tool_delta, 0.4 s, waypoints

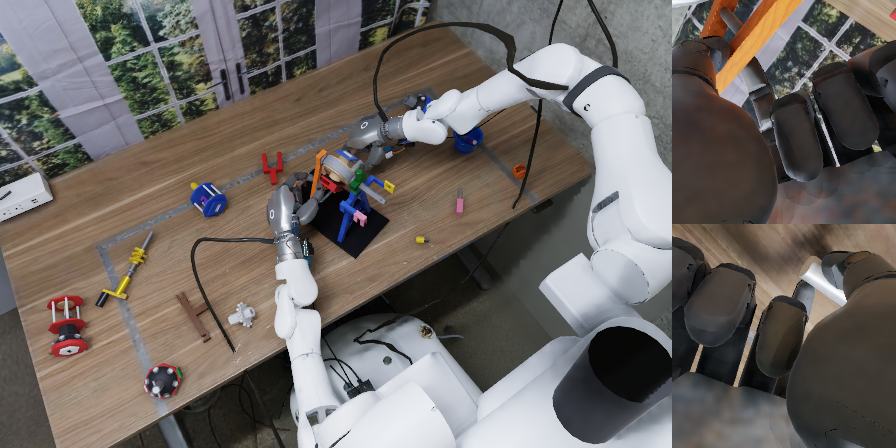R 62 1065 794, -2 100 4, 69 4 -72, 11, tips -53 -144 231, -53 -164 233, -24 -130 145, -1 -129 144, 15 -131 138. L -45 961 667, 64 26 73, -75 -1 66, 10, tips -51 159 218, -51 177 218, -26 152 124, -7 162 127, 13 158 114. Camera 1093, 0 87 50, 100 0 0

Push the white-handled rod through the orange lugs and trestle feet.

R485501501500500500489t500501500i500500500r500500500 L500500500500500500490t500500500i500500500
